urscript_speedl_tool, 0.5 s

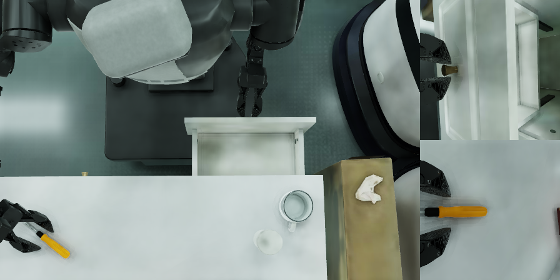R -454 1409 -60, 53 75 -40, -60 0 -80, 50. L 119 1557 309, -7 64 -77, -100 -1 8, 19. Camera 1426, 0 99 15, 100 0 0

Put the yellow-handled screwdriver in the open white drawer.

speedl(in_tool([0.000, 0.000, 0.001, 0.02, 0.01, -0.01]), a=5) # right
rq_move(129) # right
speedl(in_tool([0.000, 0.000, 0.000, 0.00, 0.00, 0.00]), a=5) # left
rq_move(255) # left
